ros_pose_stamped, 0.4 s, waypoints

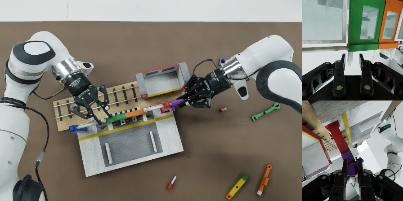R 558 -97 166, -41 78 -46, -87 -20 45, 19. L 498 160 194, -78 -62 -5, 63 -78 -6, 34. Camera 454 15 873, 15 -1 -99, 0 -100 1
right_pose: {position: {x: 0.5576, y: -0.0972, z: 0.1655}, orientation: {x: -0.591, y: 0.618, z: 0.498, w: 0.142}}
right_gripper: {position: 0.0191}
left_pose: {position: {x: 0.4982, y: 0.1599, z: 0.1939}, orientation: {x: 0.676, y: 0.260, z: -0.657, w: 0.210}}
left_gripper: {position: 0.0336}

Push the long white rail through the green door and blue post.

right_pose: {position: {x: 0.5565, y: -0.0906, z: 0.1655}, orientation: {x: -0.581, y: 0.625, z: 0.507, w: 0.122}}
right_gripper: {position: 0.0000}
left_gripper: {position: 0.0335}
